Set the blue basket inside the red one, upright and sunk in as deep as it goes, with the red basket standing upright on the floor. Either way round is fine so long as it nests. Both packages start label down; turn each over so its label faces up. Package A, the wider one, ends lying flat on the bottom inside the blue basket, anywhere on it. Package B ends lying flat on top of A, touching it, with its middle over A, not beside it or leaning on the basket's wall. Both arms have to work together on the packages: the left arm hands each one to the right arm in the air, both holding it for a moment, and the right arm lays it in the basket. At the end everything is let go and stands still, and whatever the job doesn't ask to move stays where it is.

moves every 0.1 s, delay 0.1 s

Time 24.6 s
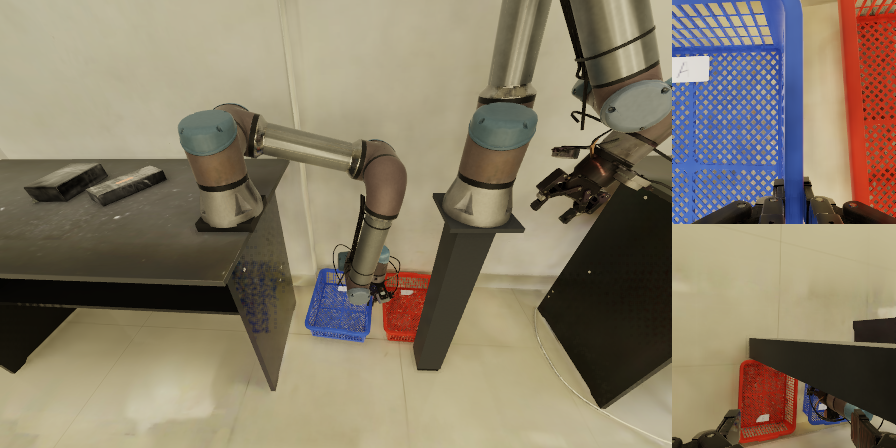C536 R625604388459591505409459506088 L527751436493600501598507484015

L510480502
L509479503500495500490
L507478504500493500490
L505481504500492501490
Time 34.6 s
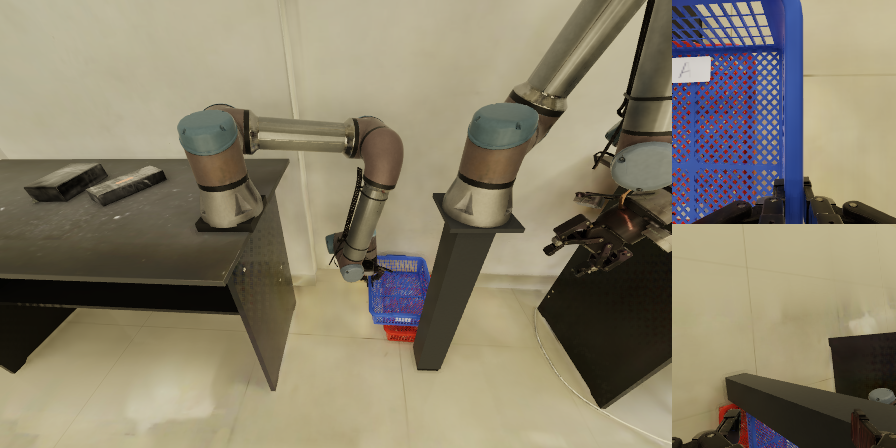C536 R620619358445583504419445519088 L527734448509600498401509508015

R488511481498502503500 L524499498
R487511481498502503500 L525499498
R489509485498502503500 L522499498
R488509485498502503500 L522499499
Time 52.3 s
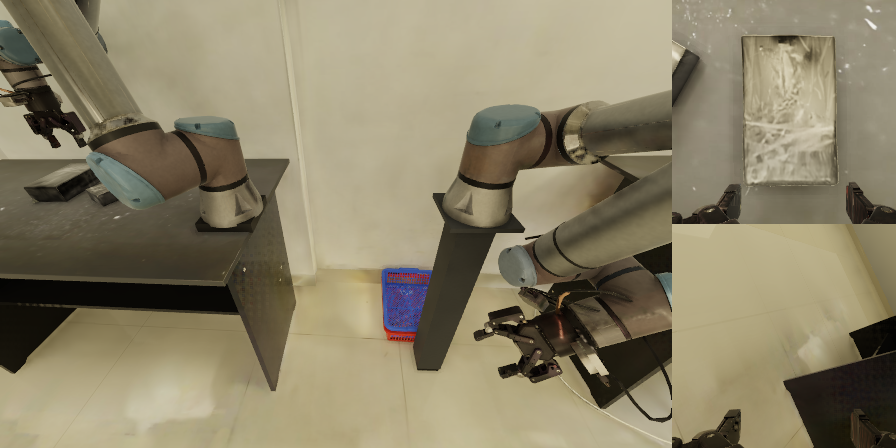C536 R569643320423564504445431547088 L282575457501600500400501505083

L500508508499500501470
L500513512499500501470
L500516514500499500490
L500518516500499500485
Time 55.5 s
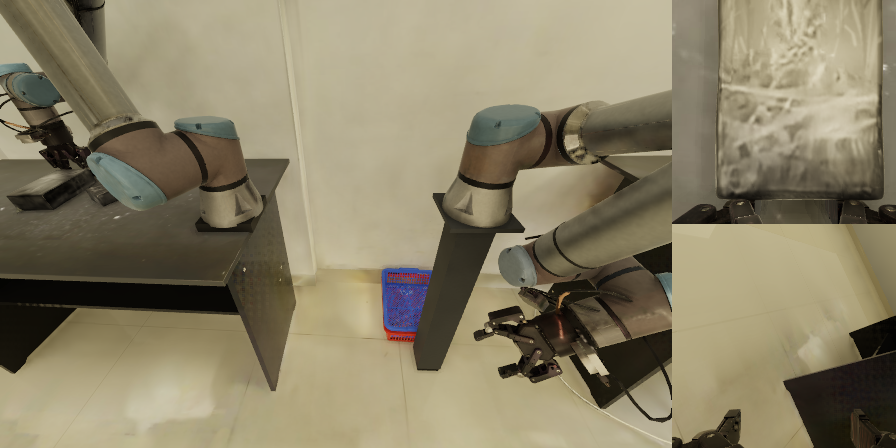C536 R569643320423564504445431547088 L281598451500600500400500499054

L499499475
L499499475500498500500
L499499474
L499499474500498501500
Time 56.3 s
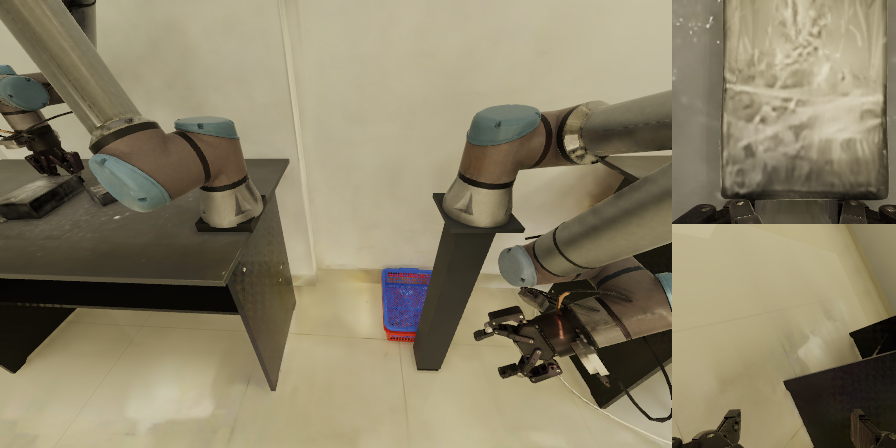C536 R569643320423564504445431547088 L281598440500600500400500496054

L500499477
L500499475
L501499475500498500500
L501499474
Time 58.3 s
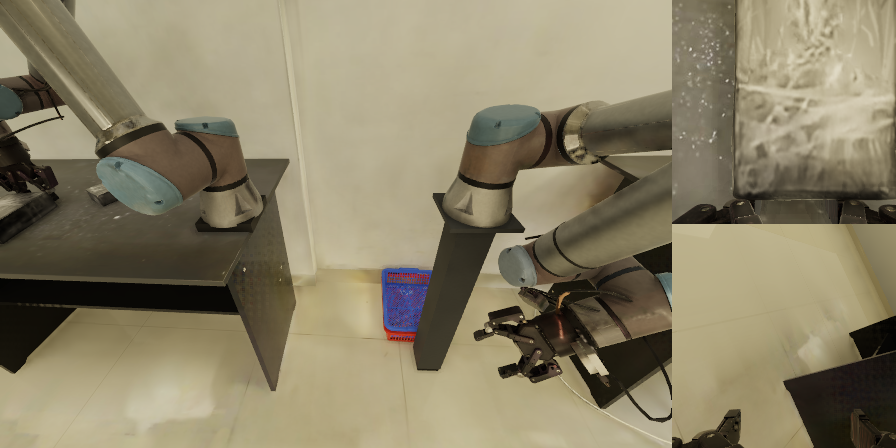C536 R569643320423564504445431547088 L282598413500600500400500492054

L502499475
L502499474
L502499474
L503499474
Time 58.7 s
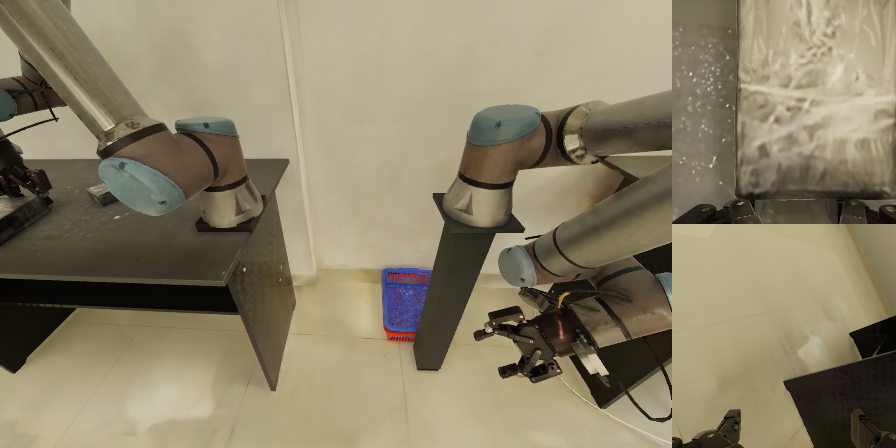C536 R569643320423564504445431547088 L283598407500600500400500492054

L502499479
L502499479
L502499479
L502499477
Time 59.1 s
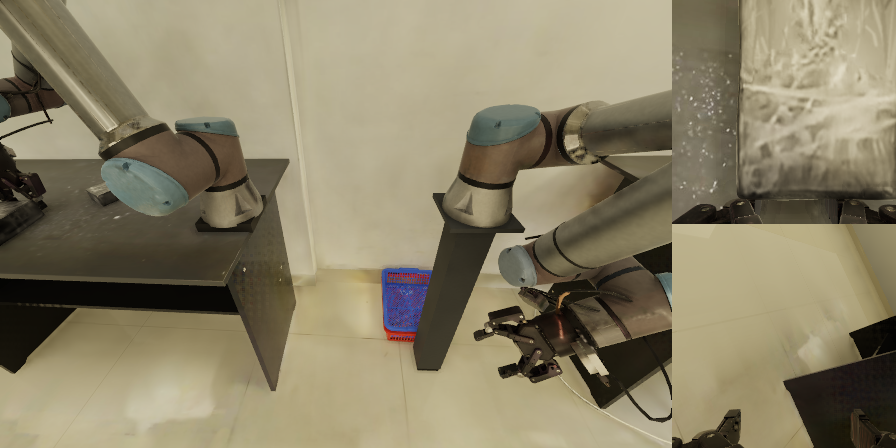C536 R569643320423564504445431547088 L283598402500600500400500492054

L503499476
L503499475
L503499475
L503499474
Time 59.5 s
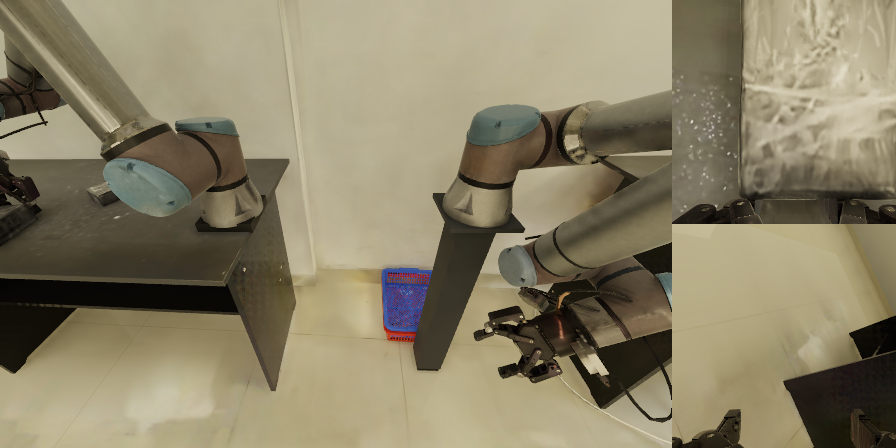C536 R569643320423564504445431547088 L284598396500600500400500492054

L503499474
L502499479
L502499479
L502499479500501500500
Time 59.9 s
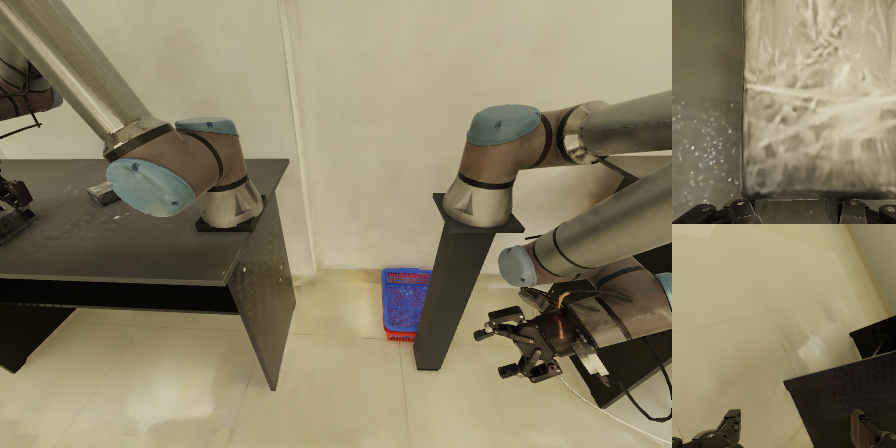C536 R569643320423564504445431547088 L285598391500600500400500492054

L503499477
L503500476
L504500475
L504500474
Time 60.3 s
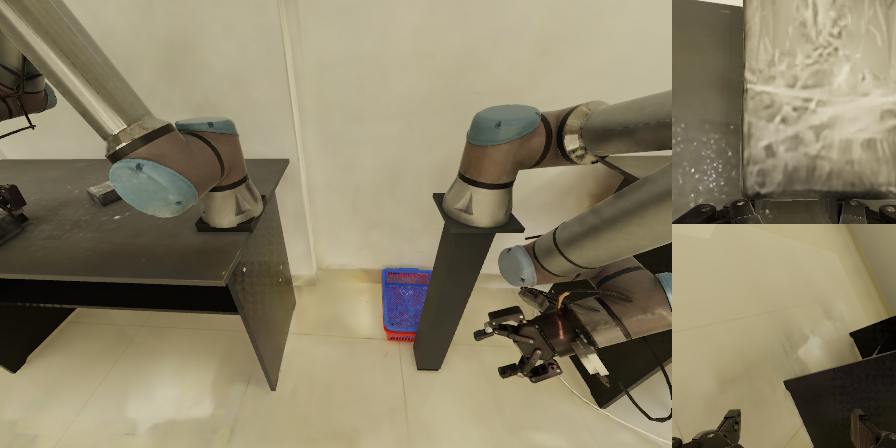C536 R569643320423564504445431547088 L285598386500600500400500493054

L504499474500501500500
L503499479
L502499485
L501499491
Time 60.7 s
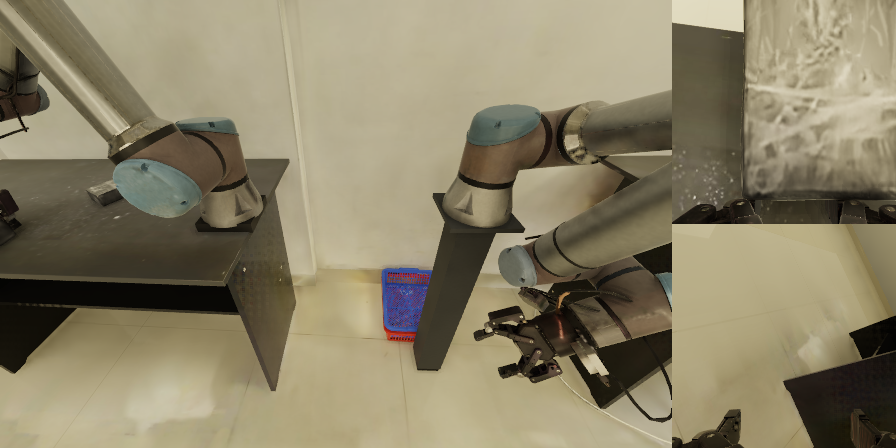C536 R569643320423564504445431547088 L286598380500600500400500493054

L500497500
L500495507
L500489509
L499484509
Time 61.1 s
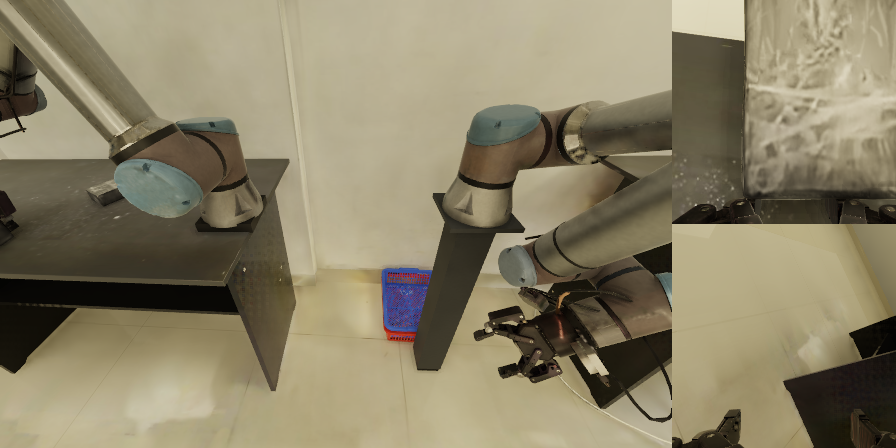C536 R569643320423564504445431547088 L286597380501600500400500494054

L499483507
L499480505
L499479503
L499477502
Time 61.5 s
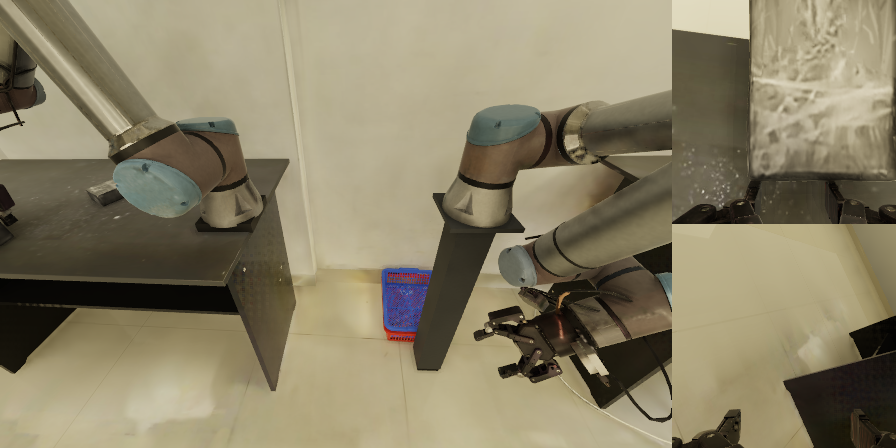C536 R569643320423564504445431547088 L286593381501600500400501494054

L499475501
L499476501
L499476499500500501532
L499476497500500501531
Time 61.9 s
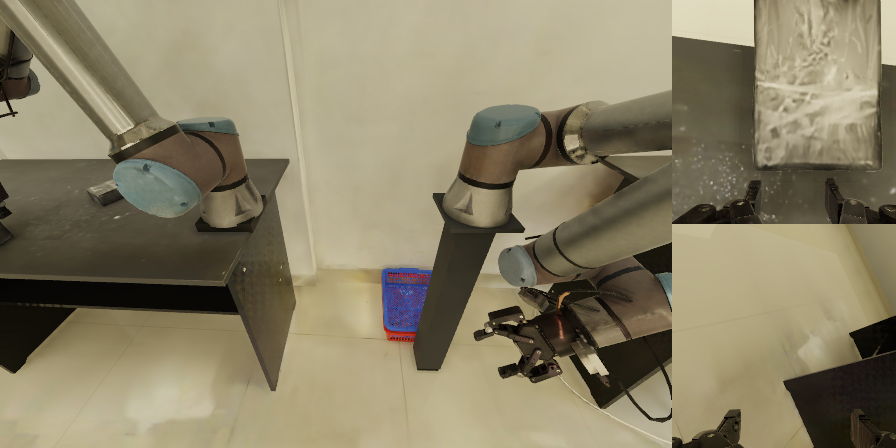C536 R569643320423564504445431547088 L286588381501600500400501494054

L498476495500500500532
L498475493500500500531
L498475493500500500517
L498477493
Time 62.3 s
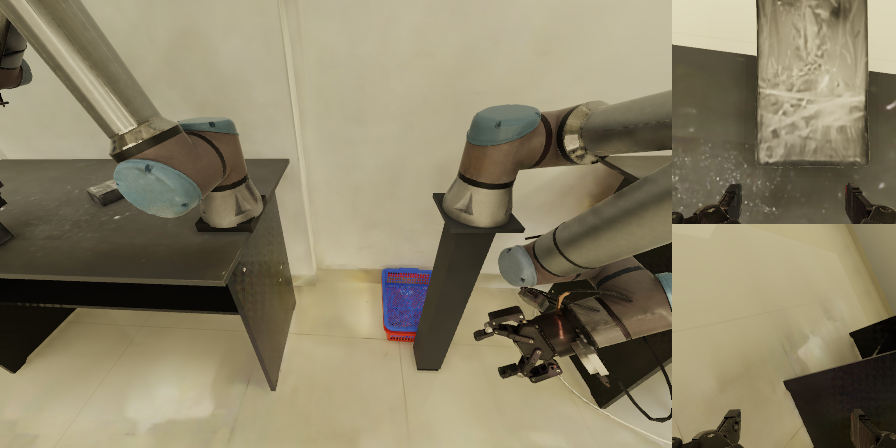C536 R569643320423564504445431547088 L286582380501600500400501494085

L499477493
L499477492
L499477492
L498477492
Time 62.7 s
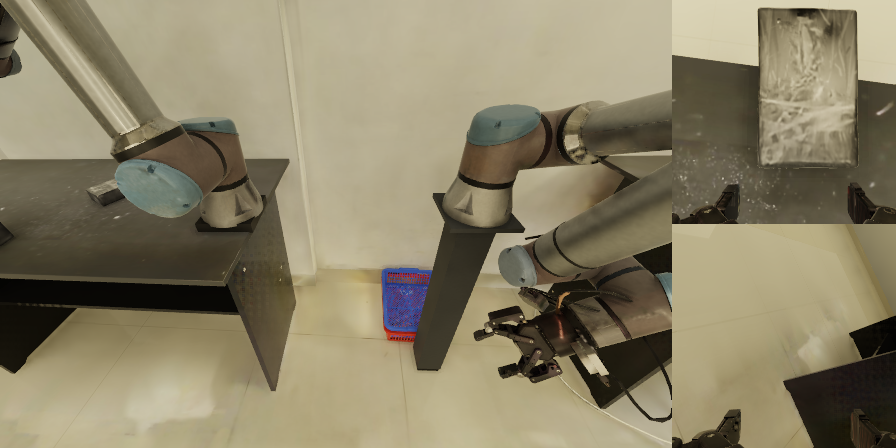C536 R569643320423564504445431547088 L286577378501600500400501494085

L499482494
L499488496
L499493498
L499496499
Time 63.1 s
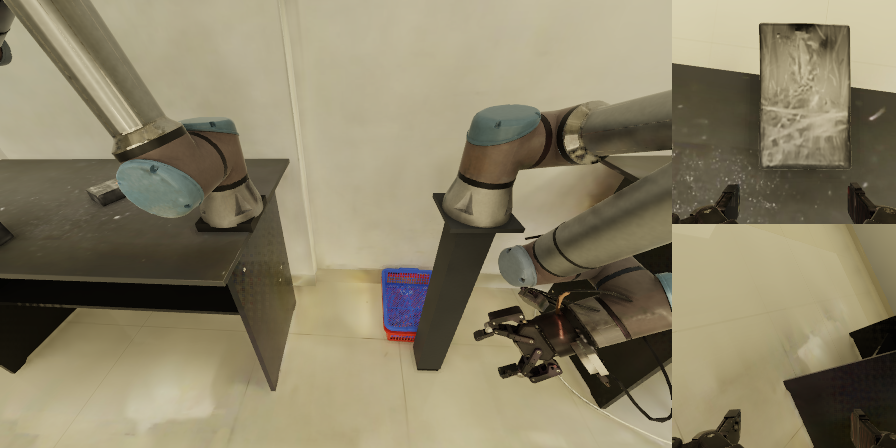C536 R569643320423564504445431547088 L286573377501600500400501494085

L499497500
L499498500
hold
hold
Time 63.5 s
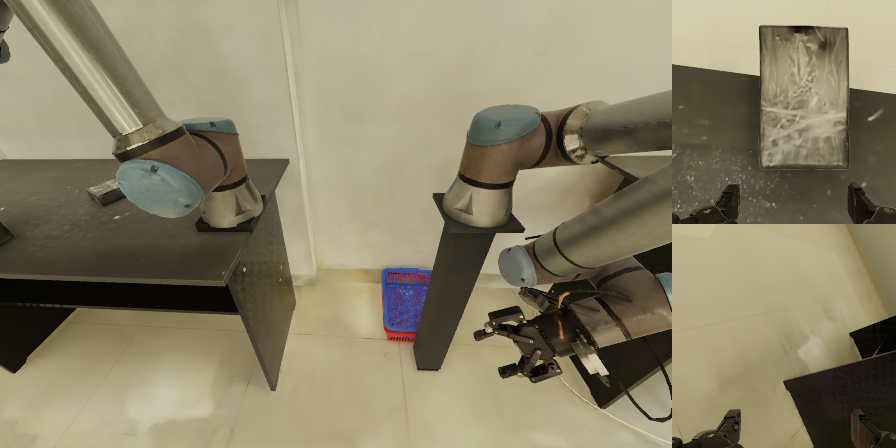C536 R569643320423564504445431547088 L286573377500600500400500494085

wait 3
L500501498501499499500
L500503492504494496500
L500506483508487491500
L500510471513478485500
L500512459518469479500
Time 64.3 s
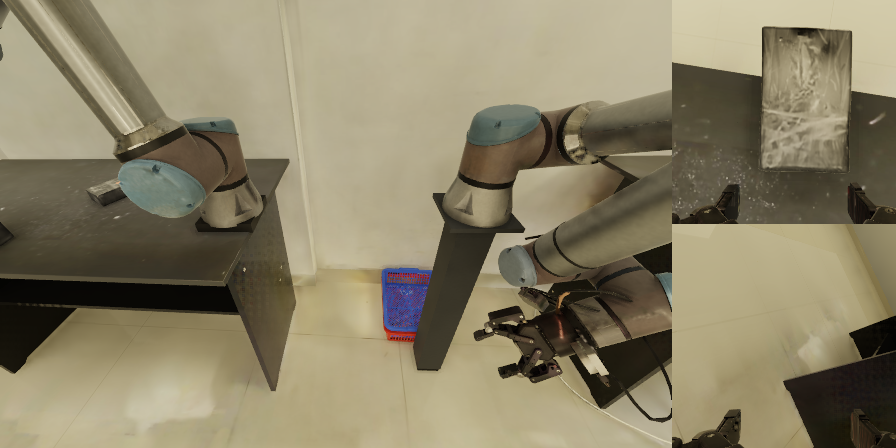C536 R569643320423564504445431547088 L285573374504600504401505487085

L501511448523460474500
L501508437528453471500
L501504427532446468500
L500498418534441467500
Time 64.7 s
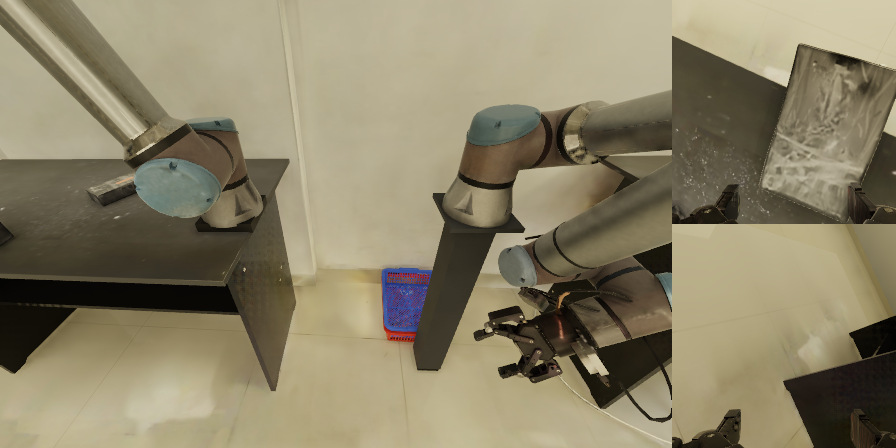C536 R569643320423564504445431547088 L285575361520594528414530459085

L499493410536438466500
L499489404536437467500
L499487400536439469500
L499487400534443471500
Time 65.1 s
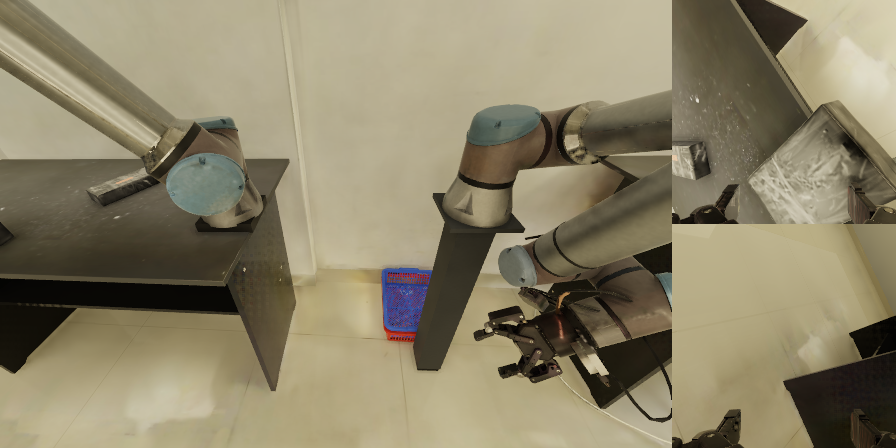C536 R569643320423564504445431547088 L285573340519574564455565439085

L500488406531449475500
L501490418526457480500
L502493437519468485500
L502496458513479490500
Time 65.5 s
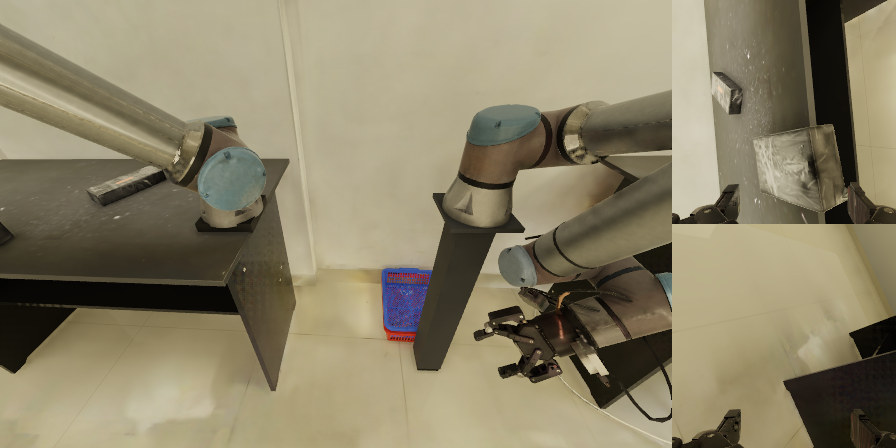C536 R569643320423564504445431547088 L285570319501553585494584447085

L502499475507488494500
L501500487504494497500
L501501494502497499500
L500502497
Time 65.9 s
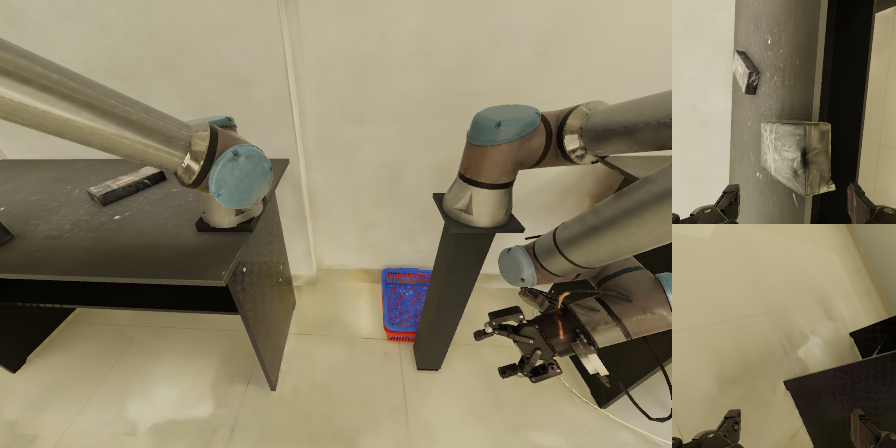C536 R569643320423564504445431547088 L286569313494548587503588452085

L500502499
hold
hold
hold
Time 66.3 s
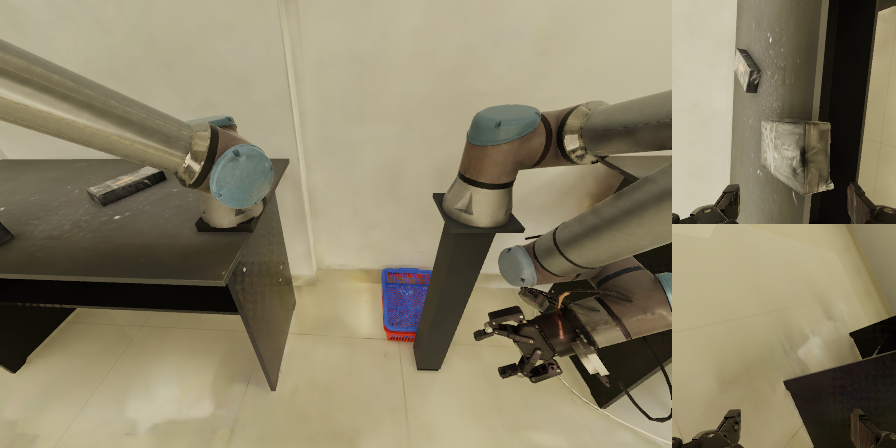C536 R569643320423564504445431547088 L286570312494548588503588452085

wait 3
L500505504503500500500
L500509507505501500500
L500514511508500500500
L499517513509500500500
L498517514510500500500
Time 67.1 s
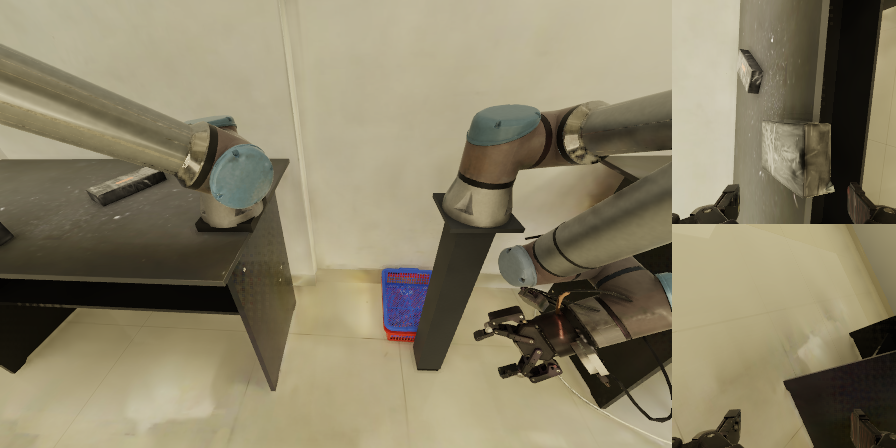C536 R569643320423564504445431547088 L286573314494543590503590457085

L498518515511500500500
L499515512509500500500
L499515512509500501500
L499516512509500501500
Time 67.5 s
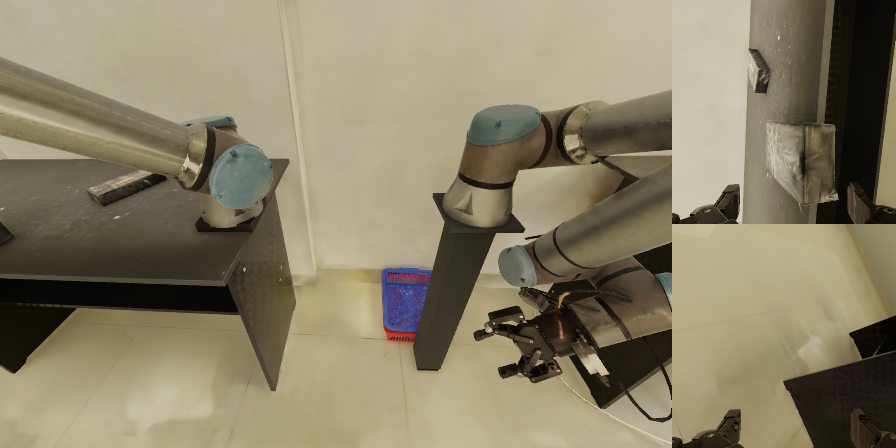C536 R569643320423564504445431547088 L286576317494536593503593464085

L498517513509500501500
L498518514510500501500
L498518514510500501500
L498519515511500500500
